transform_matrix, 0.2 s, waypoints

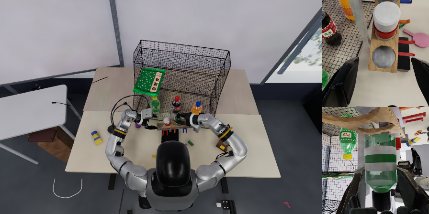R 324 -49 201, 38 74 -55, -90 44 -3, 36. L 326 73 156, 8 -82 -56, -100 -6 -6, 64. Camera -150 38 1027, 55 1 -83, 0 -100 -1
right matrix: -0.223 -0.897 0.381 0.324 -0.502 0.441 0.744 -0.049 -0.836 -0.025 -0.548 0.201; gripper: 0.036
left matrix: -0.014 -0.997 0.079 0.326 -0.564 -0.058 -0.824 0.073 0.826 -0.056 -0.562 0.156; gripper: 0.064

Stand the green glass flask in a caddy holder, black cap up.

right matrix: -0.211 -0.897 0.388 0.325 -0.503 0.440 0.744 -0.052 -0.838 -0.038 -0.544 0.195; gripper: 0.000
left matrix: -0.014 -0.997 0.079 0.327 -0.565 -0.058 -0.823 0.073 0.825 -0.056 -0.562 0.156; gripper: 0.065
